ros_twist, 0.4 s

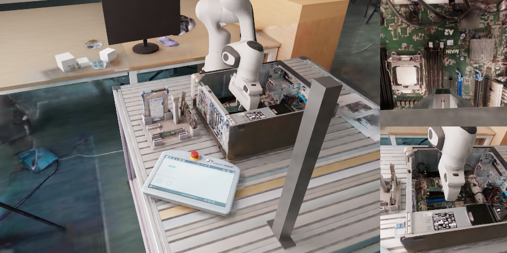R 368 206 74, 6 -11 -99, 77 64 -2, 1. Camera 1487 402 812, -74 -28 -60, -36 93 0

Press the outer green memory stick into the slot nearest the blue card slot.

twist: {linear: {x: -0.001, y: 0.000, z: -0.015}, angular: {x: 0.00, y: 0.00, z: 0.00}}
gripper: {position: 0.000}
